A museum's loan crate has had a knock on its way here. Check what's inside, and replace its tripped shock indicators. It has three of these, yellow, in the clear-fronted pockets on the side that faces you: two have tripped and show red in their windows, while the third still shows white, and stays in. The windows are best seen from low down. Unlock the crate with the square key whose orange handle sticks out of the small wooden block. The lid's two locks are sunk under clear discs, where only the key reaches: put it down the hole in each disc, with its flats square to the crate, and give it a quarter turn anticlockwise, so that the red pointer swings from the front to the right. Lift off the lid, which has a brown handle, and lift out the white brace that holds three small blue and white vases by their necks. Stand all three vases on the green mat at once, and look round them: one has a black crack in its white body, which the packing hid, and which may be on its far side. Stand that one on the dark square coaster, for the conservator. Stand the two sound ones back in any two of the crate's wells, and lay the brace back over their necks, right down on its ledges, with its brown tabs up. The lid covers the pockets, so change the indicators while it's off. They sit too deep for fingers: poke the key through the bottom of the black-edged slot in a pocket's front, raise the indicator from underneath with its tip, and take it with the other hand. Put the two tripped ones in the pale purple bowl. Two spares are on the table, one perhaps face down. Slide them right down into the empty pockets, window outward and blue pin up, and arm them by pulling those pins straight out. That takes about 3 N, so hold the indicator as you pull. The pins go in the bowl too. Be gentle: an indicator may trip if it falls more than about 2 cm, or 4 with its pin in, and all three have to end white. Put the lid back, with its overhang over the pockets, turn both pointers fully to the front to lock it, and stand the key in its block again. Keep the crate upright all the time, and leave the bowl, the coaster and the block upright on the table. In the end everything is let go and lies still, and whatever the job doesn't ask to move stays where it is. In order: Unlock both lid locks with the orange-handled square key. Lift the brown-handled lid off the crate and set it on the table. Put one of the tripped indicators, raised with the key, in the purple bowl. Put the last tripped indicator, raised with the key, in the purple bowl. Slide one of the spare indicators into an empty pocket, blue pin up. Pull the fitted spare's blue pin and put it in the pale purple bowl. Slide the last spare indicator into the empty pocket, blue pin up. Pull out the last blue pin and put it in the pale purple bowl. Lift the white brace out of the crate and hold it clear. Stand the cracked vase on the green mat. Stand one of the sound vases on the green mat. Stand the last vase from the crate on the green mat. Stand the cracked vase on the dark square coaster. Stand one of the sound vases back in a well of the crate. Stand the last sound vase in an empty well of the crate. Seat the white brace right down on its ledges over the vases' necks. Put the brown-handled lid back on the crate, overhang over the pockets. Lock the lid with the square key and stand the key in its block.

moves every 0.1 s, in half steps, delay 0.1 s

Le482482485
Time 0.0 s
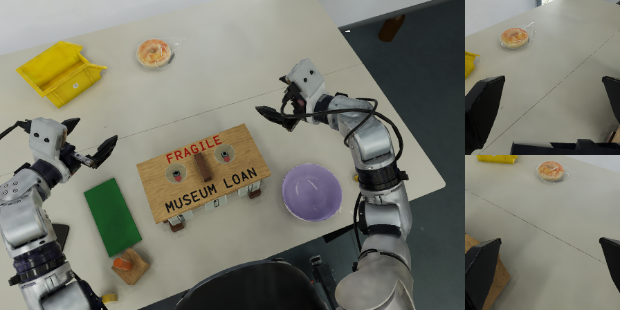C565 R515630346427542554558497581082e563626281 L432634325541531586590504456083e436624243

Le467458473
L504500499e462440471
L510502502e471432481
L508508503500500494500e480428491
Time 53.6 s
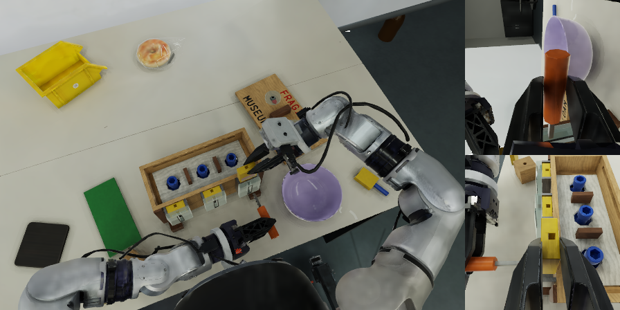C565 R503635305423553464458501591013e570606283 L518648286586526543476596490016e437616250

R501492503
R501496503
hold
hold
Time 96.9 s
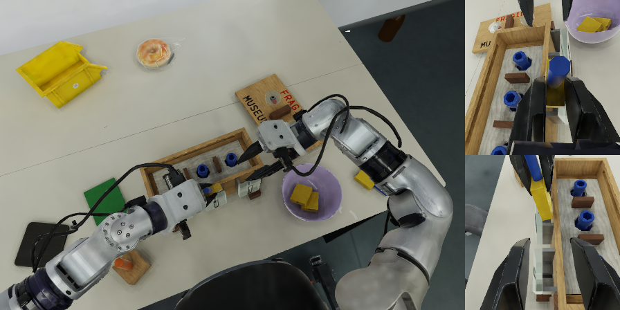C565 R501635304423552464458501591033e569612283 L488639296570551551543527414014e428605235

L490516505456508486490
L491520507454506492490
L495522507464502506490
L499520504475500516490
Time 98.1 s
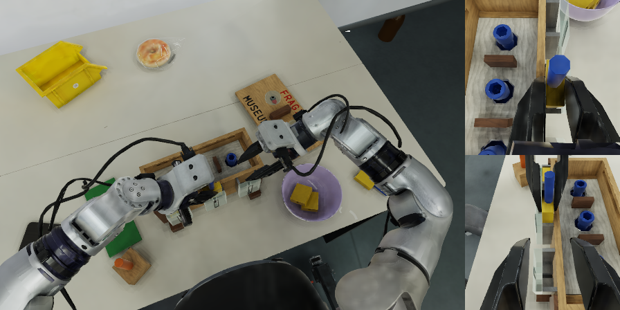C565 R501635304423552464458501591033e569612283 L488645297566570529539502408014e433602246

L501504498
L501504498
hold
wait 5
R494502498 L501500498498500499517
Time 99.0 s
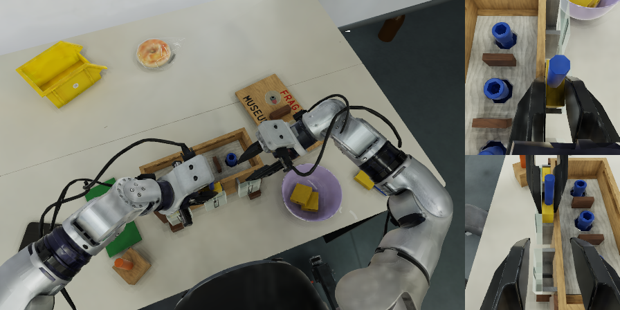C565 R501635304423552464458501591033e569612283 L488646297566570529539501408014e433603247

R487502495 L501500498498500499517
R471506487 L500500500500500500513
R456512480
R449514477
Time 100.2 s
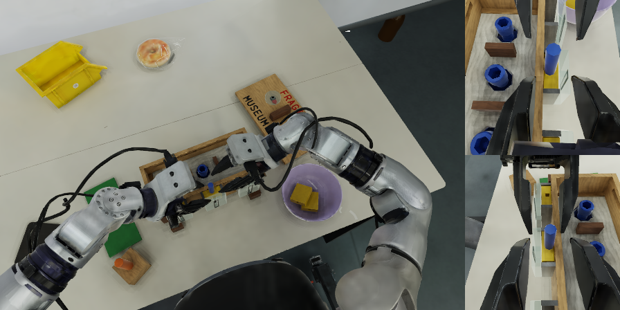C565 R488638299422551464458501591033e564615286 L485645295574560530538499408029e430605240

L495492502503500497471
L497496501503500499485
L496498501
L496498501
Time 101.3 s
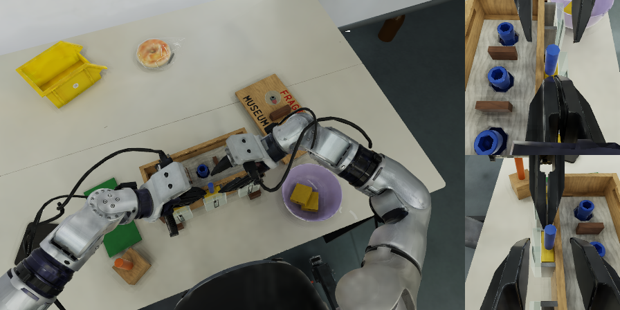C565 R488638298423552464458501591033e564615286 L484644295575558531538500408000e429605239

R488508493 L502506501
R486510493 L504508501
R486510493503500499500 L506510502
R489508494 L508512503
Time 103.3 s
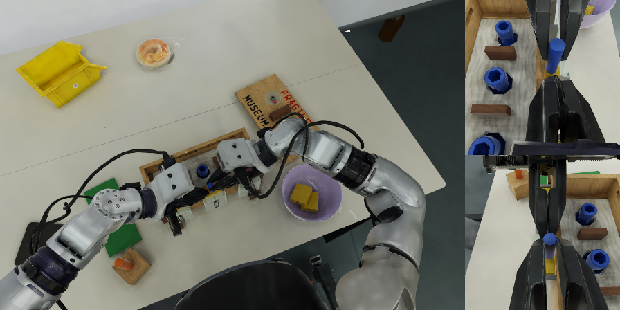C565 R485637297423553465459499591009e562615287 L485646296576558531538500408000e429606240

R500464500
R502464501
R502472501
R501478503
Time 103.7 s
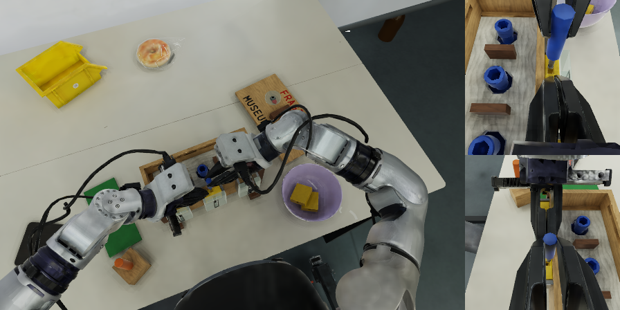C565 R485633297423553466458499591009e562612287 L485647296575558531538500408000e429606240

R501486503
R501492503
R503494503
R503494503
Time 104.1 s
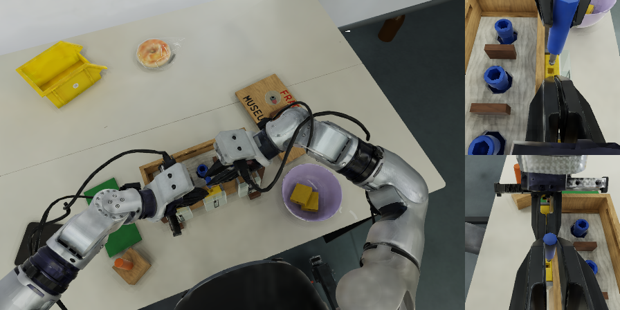C565 R485631297423553465458499591009e562612288 L485647296575558531538500408000e429606240

R503494503
R501496503
R501496503
hold
hold
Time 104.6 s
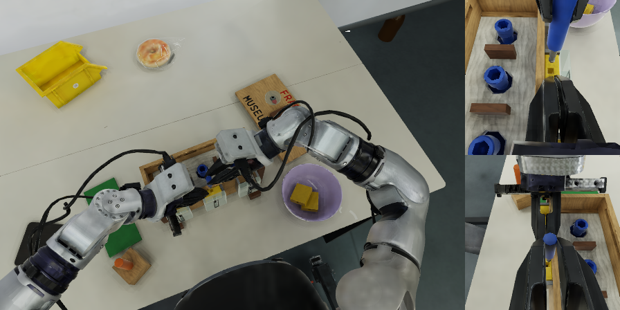C565 R485631297423553465459499591009e562611288 L485647296575558531538500408000e429606239

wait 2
R511498500506502502491 L496494499
R520494499511502504491 L492488497
R544488495523506508491 L485478494
R563484496533508510491 L481468493
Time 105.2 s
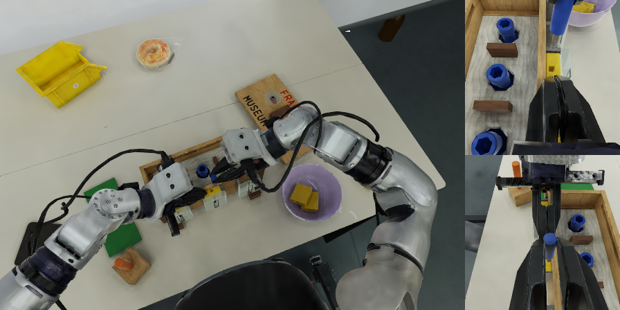C565 R488630298422554470461495592009e566610285 L484646296575559531539500408000e429606239

R578486503538512506491 L484470492
R578484507540514500491 L490474492
R569490515534516493491 L496484494
R559492519529516489491 L499490497
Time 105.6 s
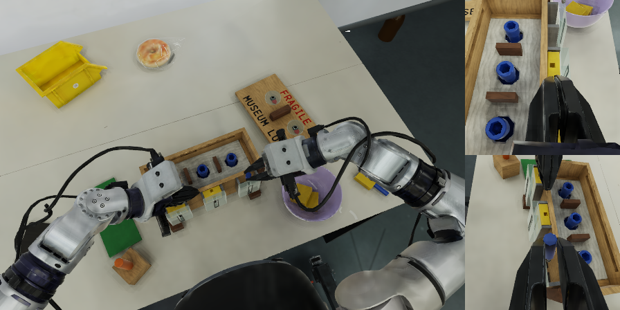C565 R504630301421560490471477593009e579603273 L481642295575559532539500408000e428603237

R550498520524514487491 L501496498
R548504520522514487491e516484461 L500496500
R548506515529510489491e527548461
R563516519538510482491
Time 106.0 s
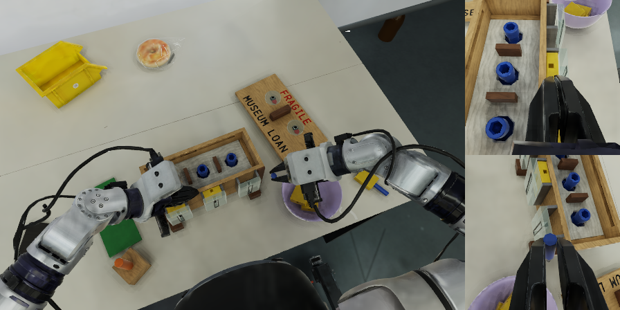C565 R515633303426567504478471593009e583595263 L481641294575558531539500408000e428603236

R584550509539510474491
R592570500539508470491
R579582493533504474491
R565584490528500476491
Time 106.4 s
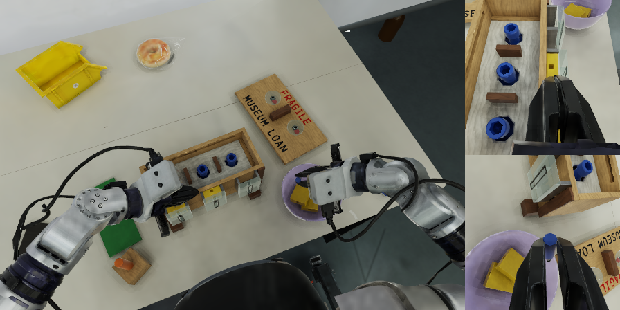C565 R531643304437573525480453586009e588608251 L481641295575558532539500408000e428603236

R539578491516498485491
R525574490506498489491
R510554489500498494491
R506538489
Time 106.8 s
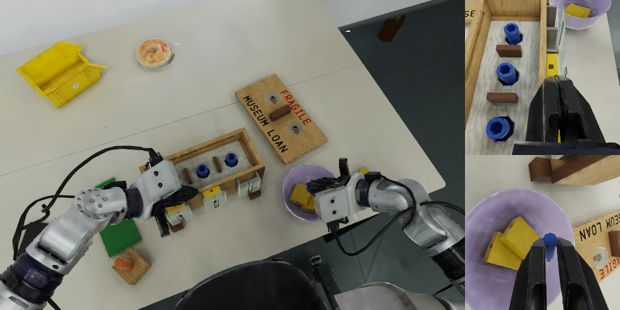C565 R536653304441574532477447581009e589612246 L481641295575558532539500408000e428603236

R502524488
R502516488
R504512489496500499521
R504512489496500499521
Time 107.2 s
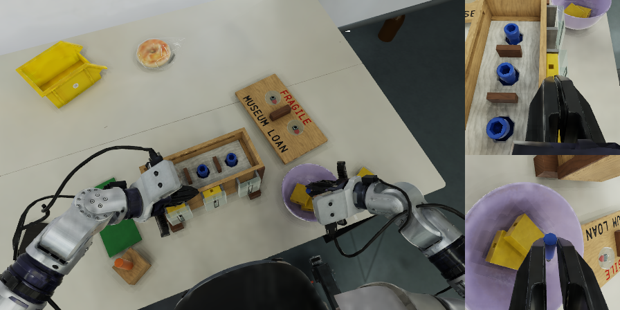C565 R536655304441575532477447581012e588613246 L481641295575558532539500408000e428603236

R504512489496500499515
R503512491
R501510492
R500506494
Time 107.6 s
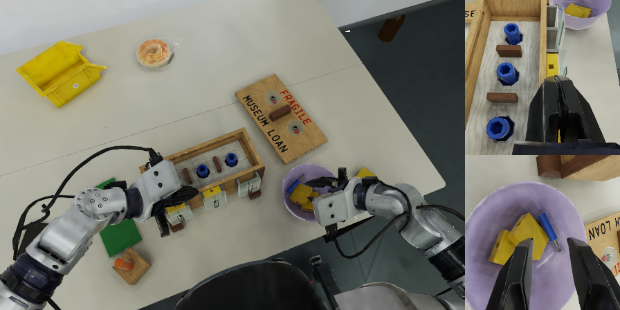C565 R537656303442575531477447582029e588613245 L481641295575558532539500408000e428603236

R501504496
hold
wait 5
R505494498
R508488495
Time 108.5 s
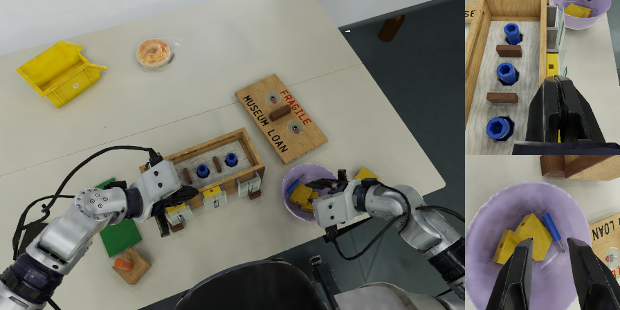C565 R537657302442575531476448582029e589612244 L481641295575558532539500408000e428603236

R518464492
R525446490
R536436496498508510500
R545438506496516518500
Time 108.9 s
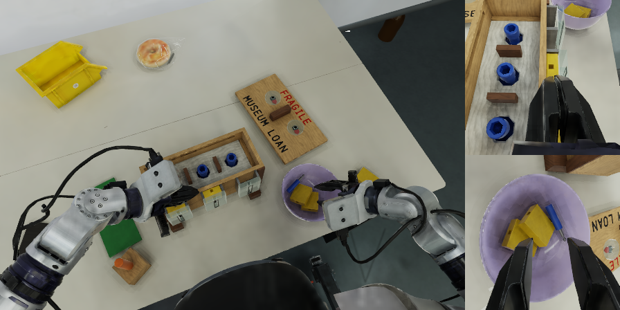C565 R541652300443576530476449583029e589611241 L481641295575558532539500408000e428603236

R563470519485534529525
R577498528480546537525
R589526535473556545513
R594540534469558548500
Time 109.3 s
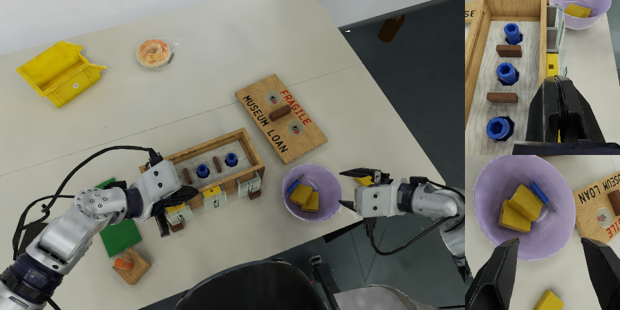C565 R555649304437568538509457590053e588614238 L481641295575558532539500408000e428603236

R598550536468562552500
R600552535466562552500
R593548530470558547500
R587544525472552541500
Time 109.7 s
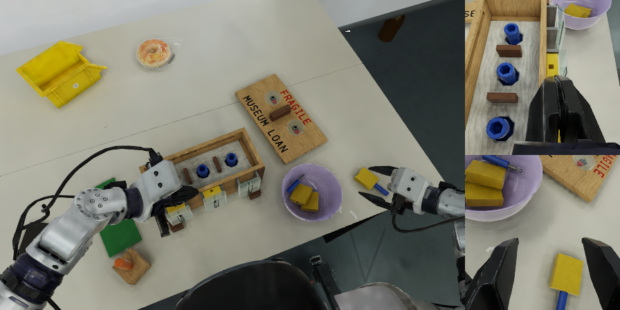C565 R570657310434558549546479586053e586620241 L481641295575558532539500408000e428603236

R563532515478538530500
R543520510484526522500
R521510501491512512500
R508500503498506506500
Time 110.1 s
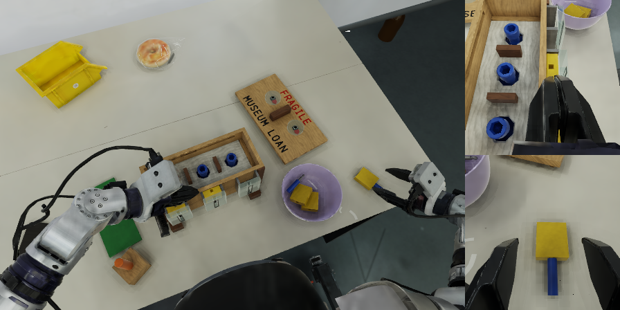C565 R581664313437553556566500575053e584624246 L481641295575558532539500408000e428603236

R501496503
R499494504
R499494504
R501494503
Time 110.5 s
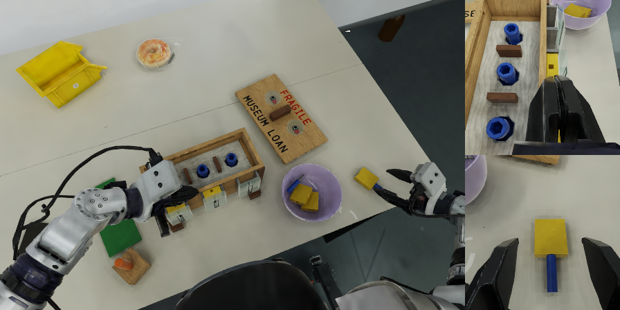C565 R581664313437553557567500575053e584625247 L481641295575558532539500408000e428603236

R501494503
R501496503
hold
hold
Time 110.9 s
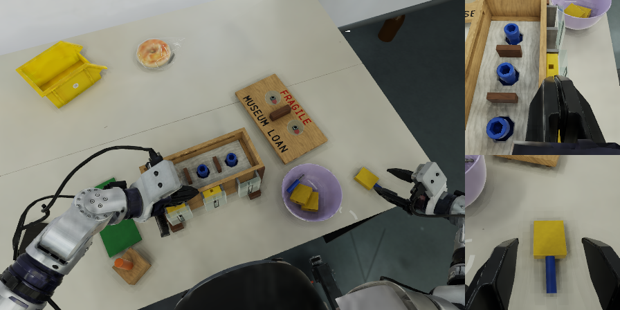C565 R581664313437552557567500574053e584625247 L481641295575558532539500408000e428603236

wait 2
R497506501
R494512504
R490524509499498502500
R486536510
R486546510
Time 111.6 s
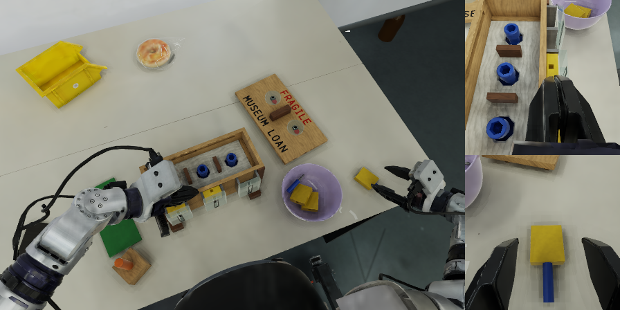C565 R580665315436551558567500574053e583626249 L481641295575558532539500408000e428603236

R485550507
R487544506
R489538500
R492528499
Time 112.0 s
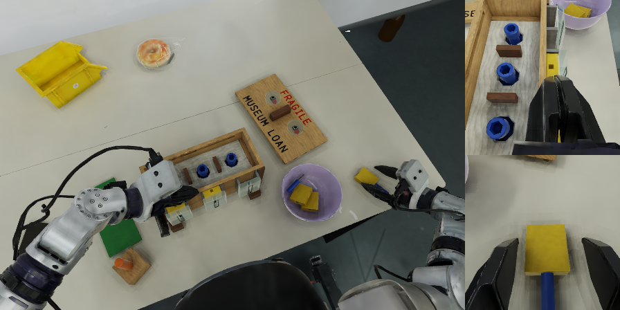C565 R578671318436551558567500574053e580629254 L481641295575558532539500408000e428603236

R492520497
R493514495
R493510495
R492508497498496499460
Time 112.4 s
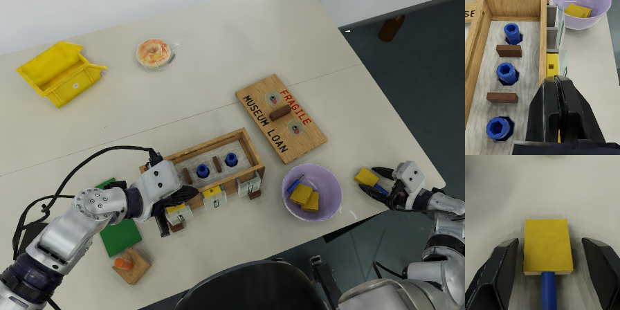C565 R578673318436551558567501574053e579630256 L481641295575558532539500408000e428603236

R492508497498496499460
R494508498498498499461
R495506496498498499465
R495504496497498501465
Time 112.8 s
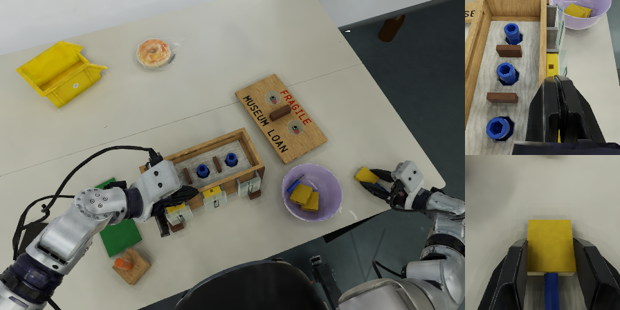C565 R577673318436551557567500575035e579630256 L481641294575558532539500408000e428603236

R497504497497500501465
R501502498
R501498498
R501486498
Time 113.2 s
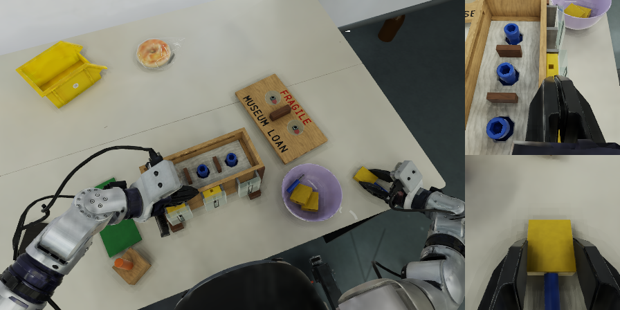C565 R576674318435551557566501575035e579630255 L481641294575558532539500408000e428603236

R501472498
R500458500
R501446509
R498444516510500502490
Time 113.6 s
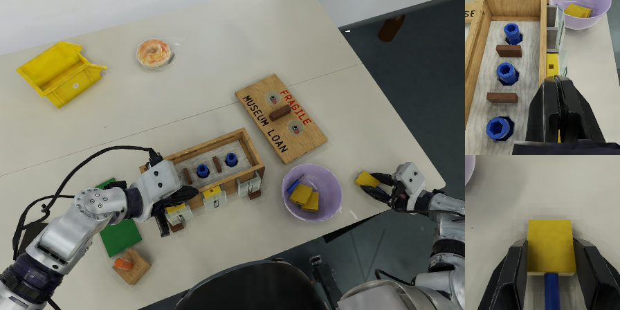C565 R577672315436554554566504575035e581629251 L481641294575558532539500408000e428603236

R501454515508500501490
R502468513508500503490
R504476512506502502490
R504482512506502500490
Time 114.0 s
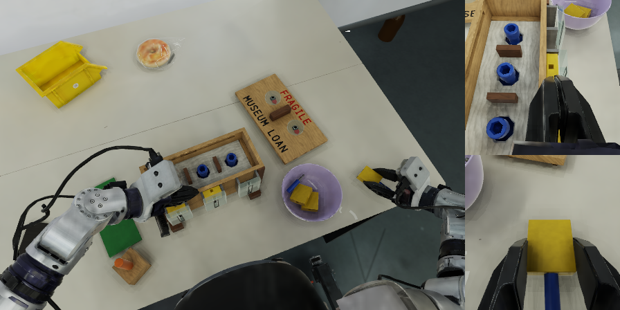C565 R576667316435554554566503575035e583626250 L481641294575558532539500408000e428603236

R503482510506502500490
R503482510506502500490
R505482510506502500490
R504488508
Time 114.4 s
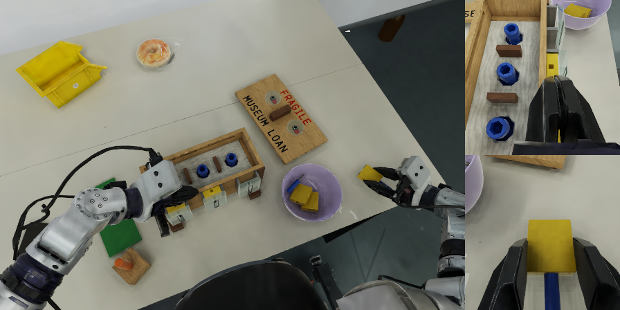C565 R576666317435553555566503575035e583626249 L481641294575558532539500408000e428603236

R502492505
R501494503
hold
hold
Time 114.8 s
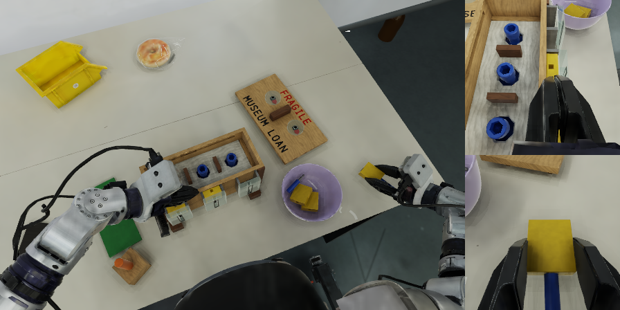C565 R577665317435552556566502575035e583626250 L481641294575558532539500408000e428603236

hold
hold
R501500503502496494490
R501500504504492489490
R503500510508482473490
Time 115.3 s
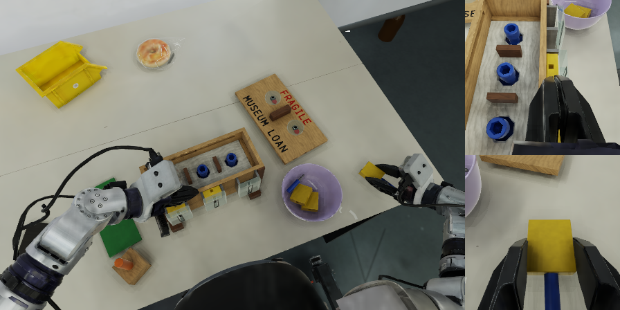C565 R577664318436552556566500575035e583625250 L481641294575558532539500408000e428603236

R502504511510472461490
R503504516516462446490
R505506515518456439490
R505506517520454435490
